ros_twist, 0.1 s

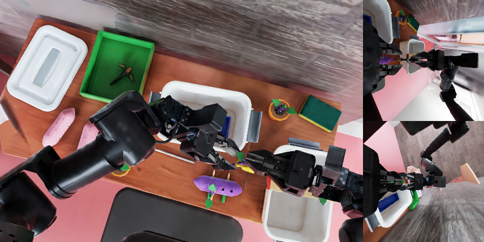R 293 -108 271, 5 97 -24, 96 -11 -24, 6. L 286 -67 227, -21 -86 -47, -96 10 25, 30. Camera 203 27 1049, 17 5 -99, 27 -96 0

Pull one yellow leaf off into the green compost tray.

right_twist: {linear: {x: 0.000, y: 0.000, z: 0.000}, angular: {x: 0.00, y: 0.00, z: 0.00}}
right_gripper: {position: 0.000}
left_twist: {linear: {x: -0.011, y: -0.017, z: -0.010}, angular: {x: -0.01, y: 0.05, z: -0.02}}
left_gripper: {position: 0.000}
